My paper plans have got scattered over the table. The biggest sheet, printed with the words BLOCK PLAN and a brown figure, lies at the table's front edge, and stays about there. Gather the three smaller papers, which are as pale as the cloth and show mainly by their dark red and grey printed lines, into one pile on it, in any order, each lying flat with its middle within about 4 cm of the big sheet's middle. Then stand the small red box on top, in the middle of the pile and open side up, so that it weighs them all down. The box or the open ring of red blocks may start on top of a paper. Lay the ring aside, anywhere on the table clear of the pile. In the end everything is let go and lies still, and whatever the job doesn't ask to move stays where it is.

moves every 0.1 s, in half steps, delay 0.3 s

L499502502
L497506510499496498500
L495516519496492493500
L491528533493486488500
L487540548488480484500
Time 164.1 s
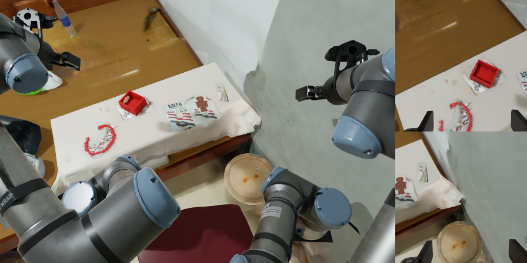C560 R583637355499588548600503498087 L390636387501588547600501497088

L488552563485472479500
L489566576481466477500
L491582589479462476500
L499598599475456475500
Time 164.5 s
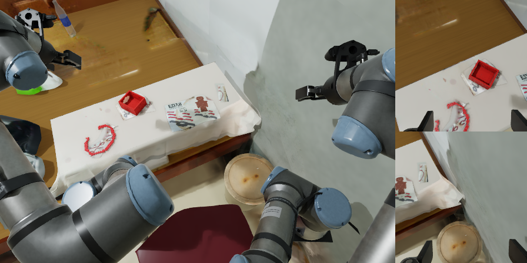C560 R583637355499588548600503498087 L389639391503590544600495503088

L507612609473452476500
L516628614471450476500
L527642619470446480500
L540656618470444482500
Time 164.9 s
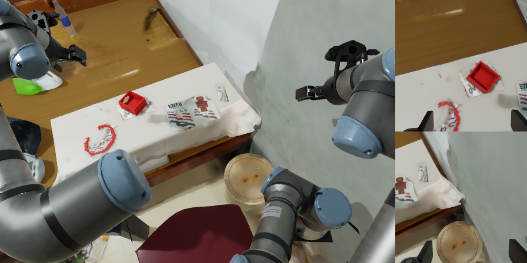C560 R583637355499588548600503498087 L388648400505593537598487518088

L551668614469442486500
L563678609468442488500
L573684602469444492500
L582686591470444494500
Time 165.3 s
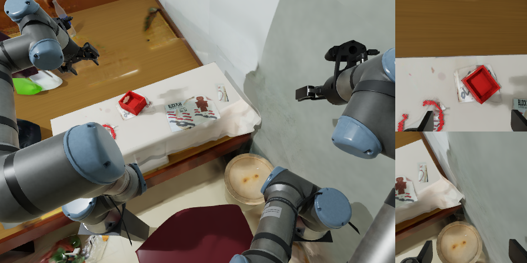C560 R583637355499588548600503498087 L391664414507596526589482541088

L587686580471446499500
L590682567473448501500
L589674554476452504500
L584662542480456505500
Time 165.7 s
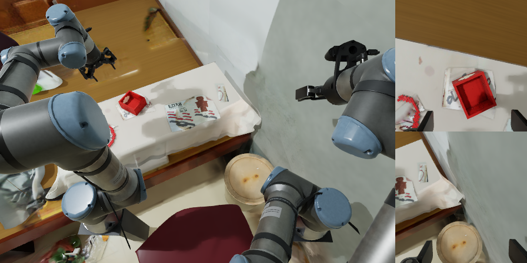C560 R583637355499588548600503498087 L399686427507599515576485563088

L578646533482462506500
L568626524486468507500
L556602517488474505500
L541574511493482504500
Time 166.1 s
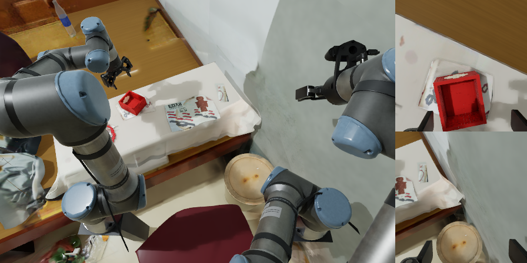C560 R583637355499588548600503498087 L409707434504600506562493579088

L525546507495488503500
L515526504497494503500
L507512504
L503506503
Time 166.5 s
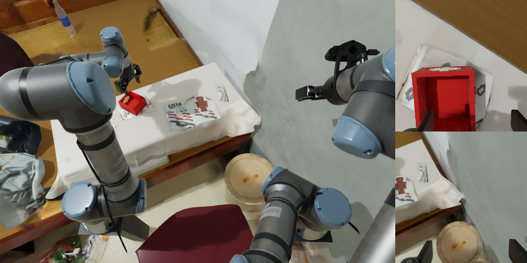C560 R583637355499588548600503498087 L416720436501600500552499585088

L501502502
hold
hold
hold
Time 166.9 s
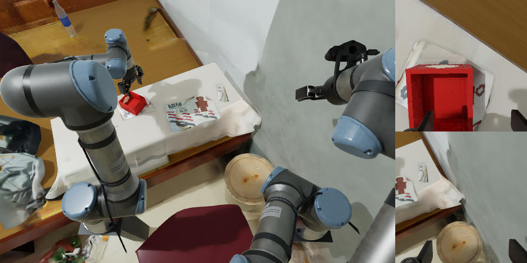C560 R583637355499588548600503498087 L418723436500600499550500586088

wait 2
L500510500501500498460
L500518500501500498460
L501524498501502498460
L499528496
L499528496500500500462
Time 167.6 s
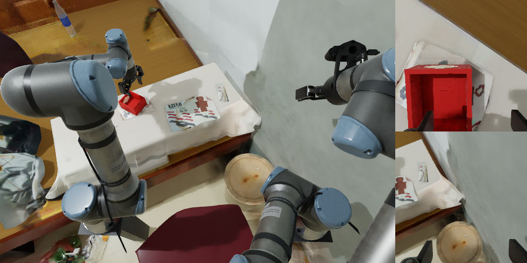C560 R583637355499588548600503498087 L418723437500600500550500586087

L499526498500500500477
L499526498500500500487
L499524498500500500487
L499522498
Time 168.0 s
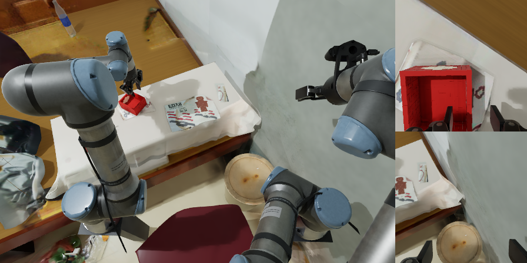C560 R583637355499588548600503498087 L418726437500600500551500586047

L499520498
L499518498
L499518498
L499516498
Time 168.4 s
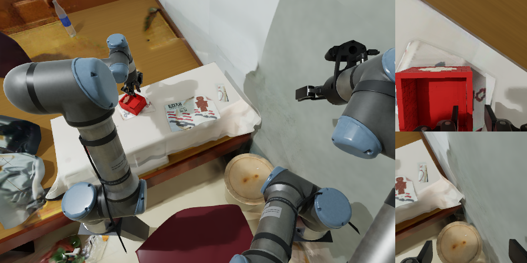C560 R583637355499588548600503498087 L418728437500600500551500586034

L499514498
L499514498
L499512498
L499512496
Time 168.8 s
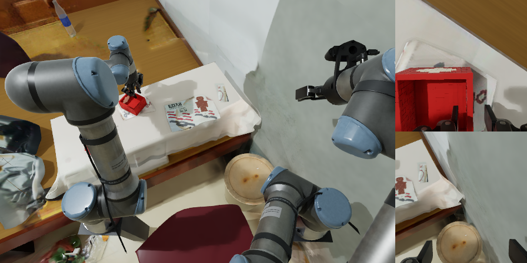C560 R583637355499588548600503498087 L418730437500600500551500586034

L499510496
L499510496
L499510498
L501510498
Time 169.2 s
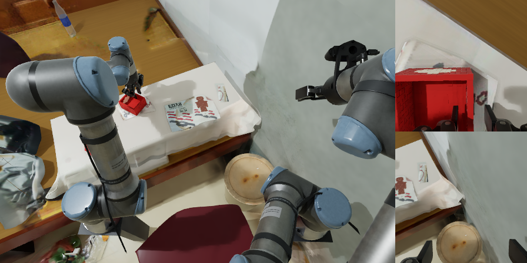C560 R583637355499588548600503498087 L418732437500600500551500586034

L501510498
L499510498
L499510498
L499510498
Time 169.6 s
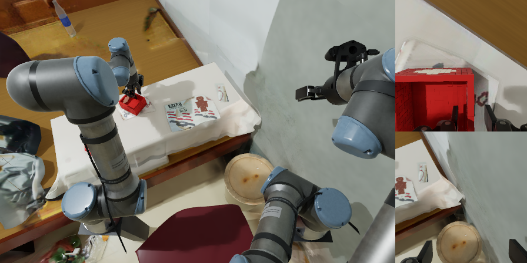C560 R583637355499588548600503498087 L418732437500600500551500586034

L499508498
L499506498
L499504498
L499504498
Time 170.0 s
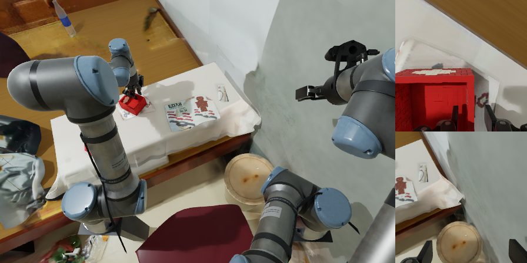C560 R583637355499588548600503498087 L418734437500600500551500586034

L499504498
L501502498
hold
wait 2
L500500500500500500466
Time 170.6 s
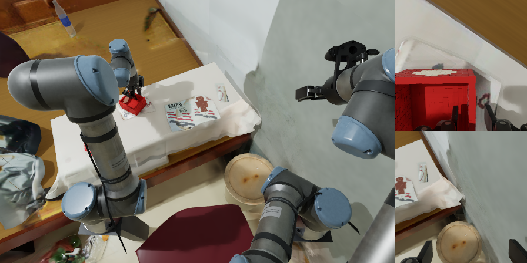C560 R583637355499588548600503498087 L418734436500600500551500586034

L500500500500500500466
L500500500500500500466
hold
L500500500500500500481
L500500500500500500493
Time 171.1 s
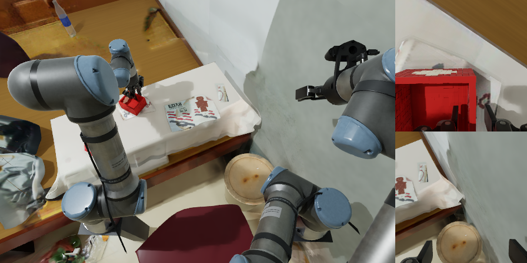C560 R583637355499588548600503498087 L418734436500600500551500586019

L500500500500500500493
L500500500500500500493
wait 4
L502488501
L502476501
L502466499
L506456502
L508450502
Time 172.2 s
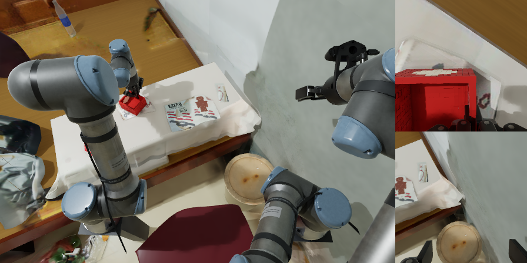C560 R583637355499588548600503498087 L418734436500600500551500586007

L510450501
L510460503
L508472502
L504482501
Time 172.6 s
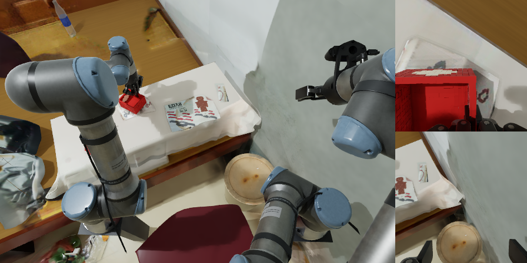C560 R583637355499588548600503498087 L418730436500600499551500586007

L503488503
L501492502
L501494502
L501496502
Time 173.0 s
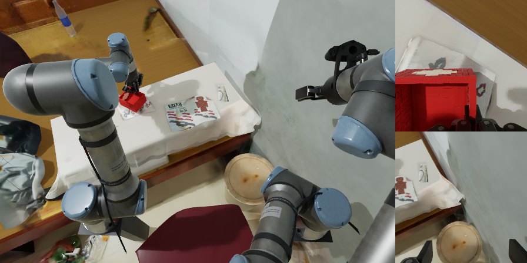C560 R583637355499588548600503498087 L419727436500600499551500586007

hold
hold
hold
hold
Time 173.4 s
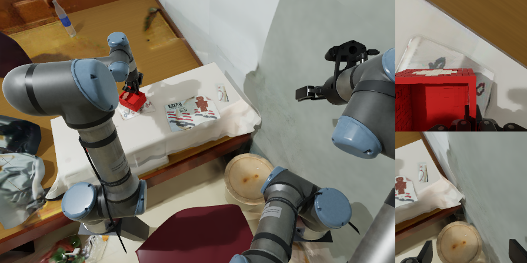C560 R583637355499588548600503498087 L419726436500600500551500586007

hold
L506500508500502500493
L529500530500510500493
L564498564500522500493
L607502596498538499493
L654504625498550499493
L697510640498562499493
L734518641500568500493
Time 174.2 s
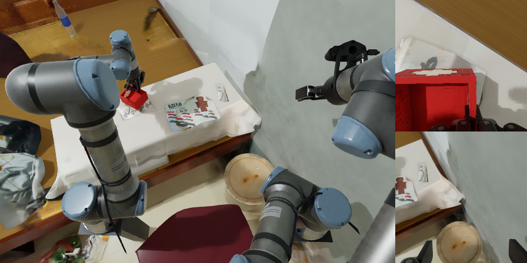C560 R583637355499588548600503498087 L422725440500600500554500584007

L691518608500554500493
L705524595500554500493
L711528578500554500493
L719530565500554500493
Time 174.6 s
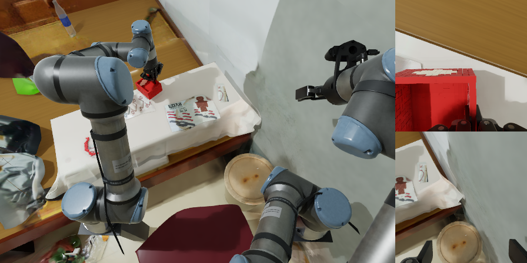C560 R583637355499588548600503498087 L443726456500600500572500569007

L706532551498550501493
L665528533498540501493
L611522518498526501493
L564516508500516500493
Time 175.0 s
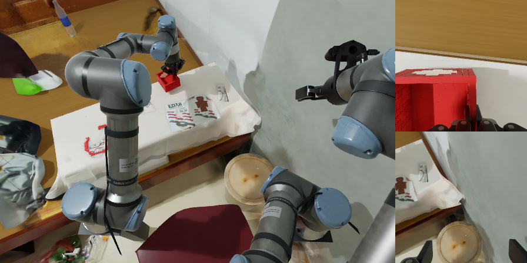C560 R583637355499588548600503498087 L468728467500600501586499551007

L532510502500508500493
L515508500
L506506500
L502504501
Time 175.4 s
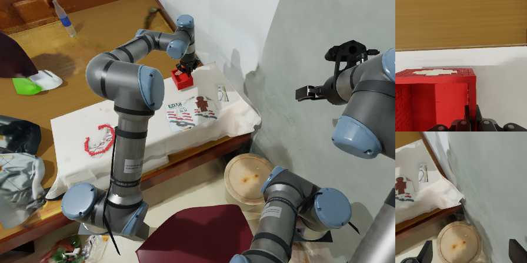C560 R583637355499588548600503498087 L484730470500600500592500540007

L502504501
hold
hold
hold
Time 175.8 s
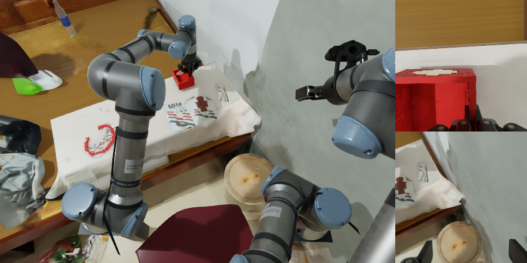C560 R583637355499588548600503498087 L486731470500600500592500538007

L498502499
L498504499
L498506499
L498508499
L498510499
L499510498
L498510499
L498510499
L498510499
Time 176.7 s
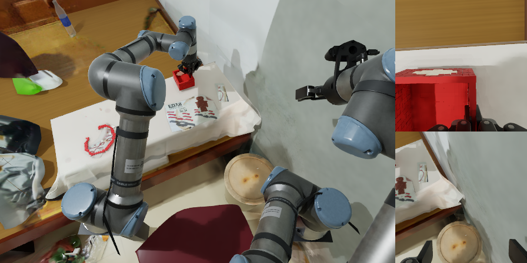C560 R583637355499588548600503498087 L486732470500600500592500538007

L498510499
L498510499
L498510499
L498510499
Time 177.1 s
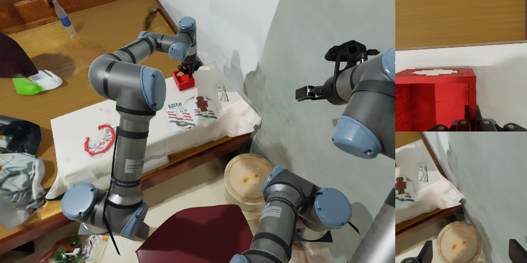C560 R583637355499588548600503498087 L486733470500600500592500538007

L498508499
L498506499
L498504499
hold
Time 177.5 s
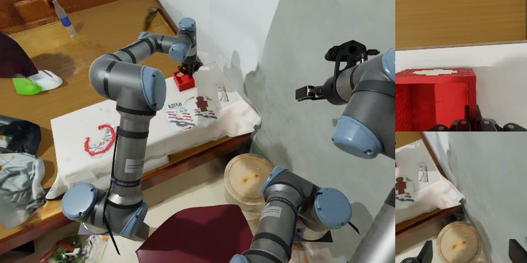C560 R583637355499588548600503498087 L486734470500600500592500538007

hold
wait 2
L500498500500500500527
L500496500500500500527
L502484501500500500527
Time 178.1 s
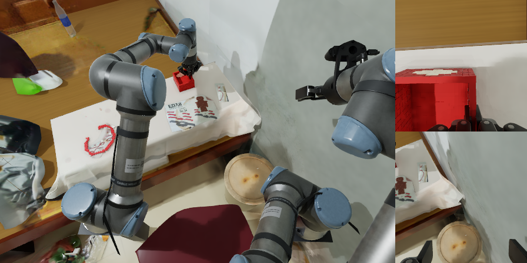C560 R583637355499588548600503498087 L486735470500600500592500538007

L502472501500500500527
L502462501500500500514
L501450502
L501446502
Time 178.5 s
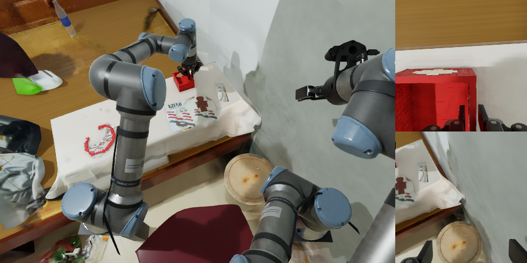C560 R583637355499588548600503498087 L485735470500600500592500538026

L502444501
L502442501
L502442501
L502454501
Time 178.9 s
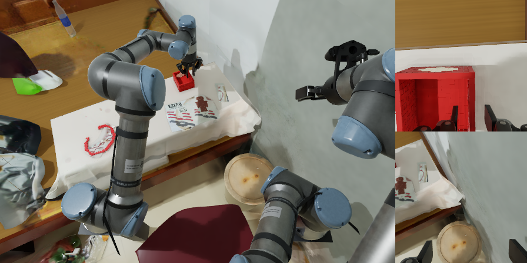C560 R583637355499588548600503498087 L485730470500600500592500538034

L501466502
L501476502
L501484502
L501488502
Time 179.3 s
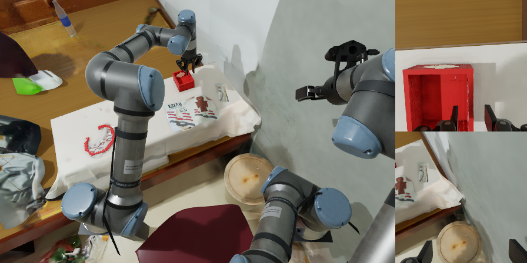C560 R583637355499588548600503498087 L485725469500600500592500538034

L502490501
L502492501
L502494501
hold
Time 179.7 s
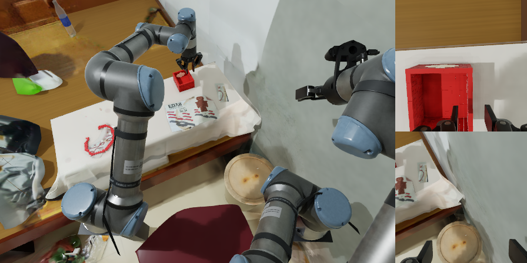C560 R583637355499588548600503498087 L485723470500600500592500538034

hold
hold
hold
hold
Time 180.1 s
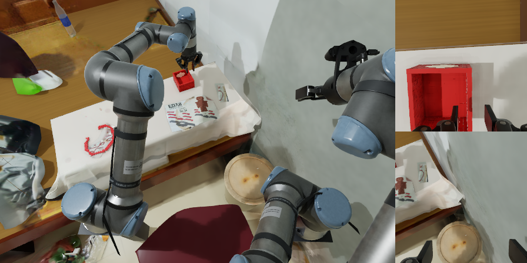C560 R583637355499588548600503498087 L486722470500600500592500538034

L547514477500508500500
L653542420500528500500
L748568356500546500500
L725568364498542501500
L671554391498532501500
L644548399498528501500
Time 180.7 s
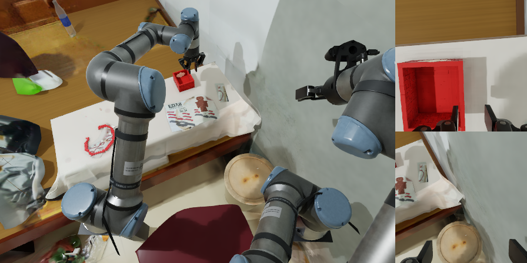C560 R583637355499588548600503498087 L492723467500600501594500535034

L592534431500520500500
L562526452500514500500
L534518472500508500500
L516512486
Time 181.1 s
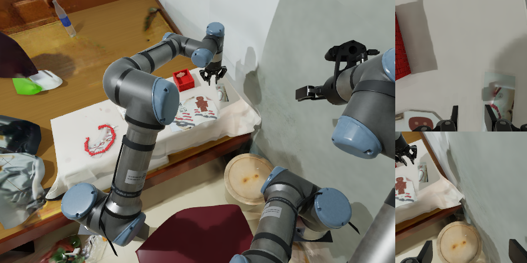C560 R583637355499588548600503498087 L517729452500600500598500520034

L506510491
L502508494
L501508498
L498506499
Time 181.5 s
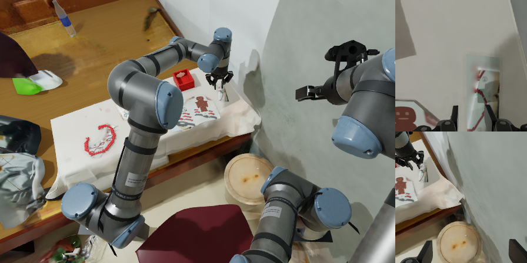C560 R583637355499588548600503498087 L523731448500600500599500515034

hold
hold
hold
hold
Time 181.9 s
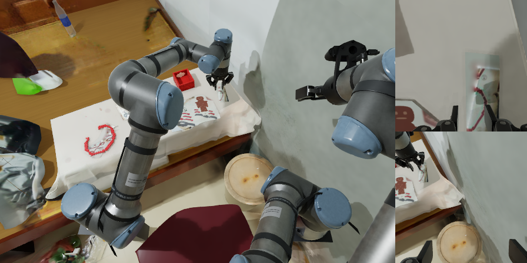C560 R583637355499588548600503498087 L523732447500600500599500515034

hold
L499504502
L500510500
L500514500
L501518498
L501520498
L501518498
L502518499
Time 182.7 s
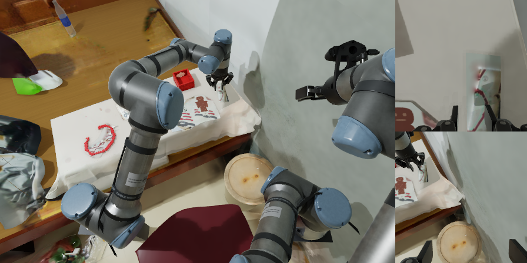C560 R583637355499588548600503498087 L523733448500600500599500515034

L502516499
L502514499
L502512499500498500500
L501510498
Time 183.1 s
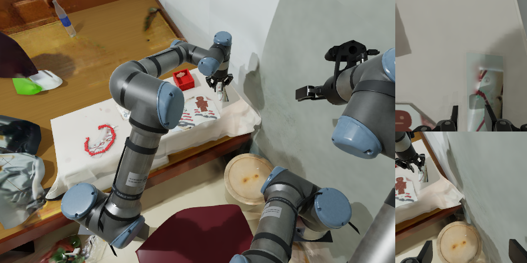C560 R583637355499588548600503498087 L523735447500600500599500515034

L501510498
L501510498
L502510501
L502508501
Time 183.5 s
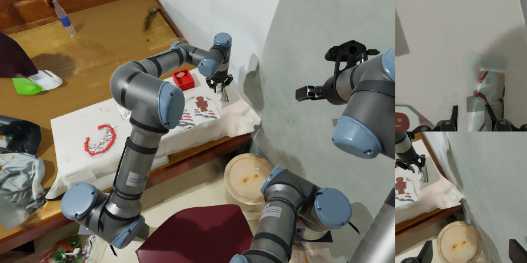C560 R583637355499588548600503498087 L523737447500600500599500516034

L502508501
L502508501
L502508499
L502508499
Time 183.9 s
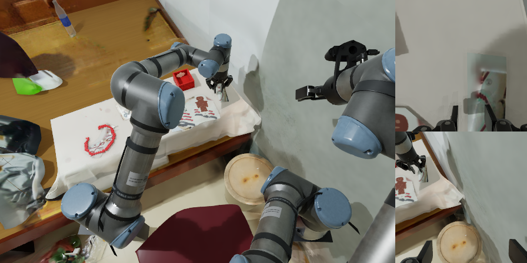C560 R583637355499588548600503498087 L523738447500600500599500516034

L501508498
L501508498
L501508498
L502506499
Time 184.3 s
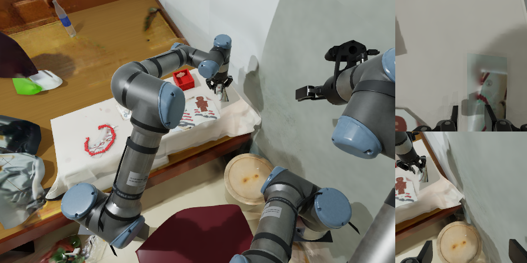C560 R583637355499588548600503498087 L523739447500600500599500516034

L502504499
hold
hold
hold
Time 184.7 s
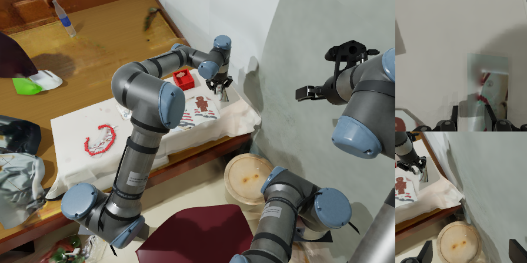C560 R583637355499588548600503498087 L523740447500600500599500516034

hold
L502500501500500500466
L500500500500500500466
L500500500500500500466
hold
L500500500500500500481
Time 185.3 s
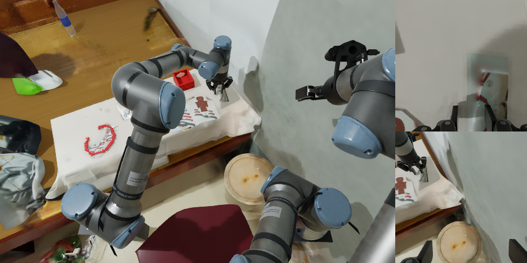C560 R583637355499588548600503498087 L523740447500600500599500516033

hold
hold
hold
hold
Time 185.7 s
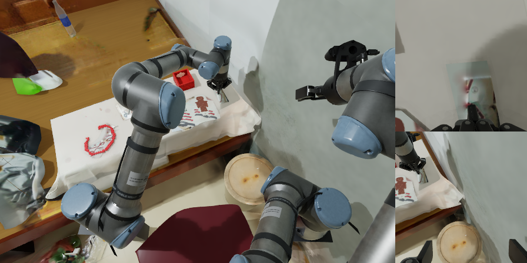C560 R583637355499588548600503498087 L523740447500600500599500516000

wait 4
L498488499
L496476499
L495470497
L491462494
L486458492
L481458487
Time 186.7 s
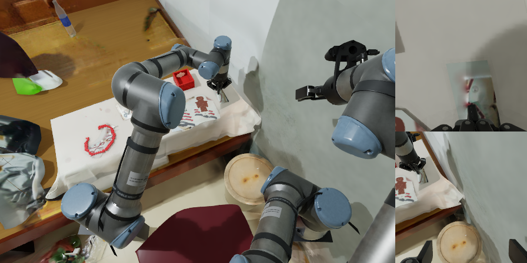C560 R583637355499588548600503498087 L523740447500600500599500516000

L482468489
L486476492
L491484496
L495490497
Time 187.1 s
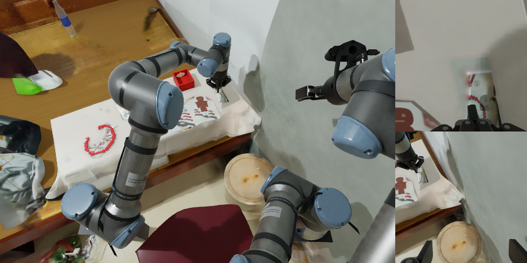C560 R583637355499588548600503498087 L521735446500600500599500516000

L496494499
L498496499
hold
hold
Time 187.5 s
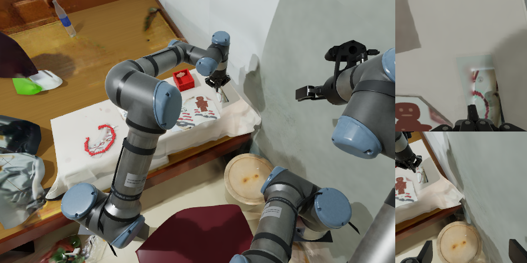C560 R583637355499588548600503498087 L520733445500600500599500516000

hold
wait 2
L501508498500492500534
L501514496500486500534
L501518496500480500534
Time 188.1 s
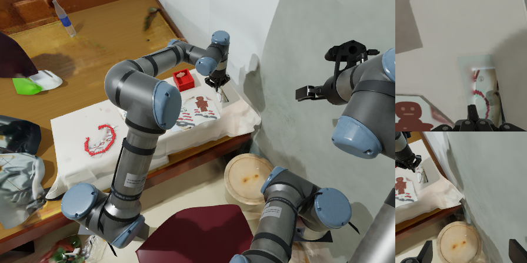C560 R583637355499588548600503498087 L520733445500600500599500516000

L502520494500480500533
L503522495500480500518
L503522495500482500500
L503520495500482500500
